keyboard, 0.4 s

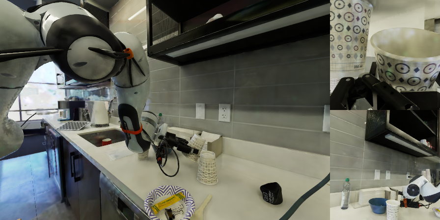R 152 246 646, 95 31 -1, 1 2 100, 75. Camera 346, 0 8 100, 100 0 0

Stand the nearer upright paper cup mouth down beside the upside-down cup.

> f8 s1
